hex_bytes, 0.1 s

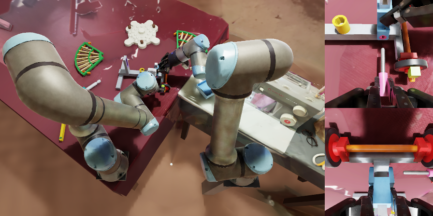R -38 886 724, -70 71 8, -11 0 -99, 29. L -59 925 605, 6 90 44, 99 0 -12, 16. Camera 975, -1 88 47, 100 1 0

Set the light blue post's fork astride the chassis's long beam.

80B7FF810800800800FFD800800800800800800FEF
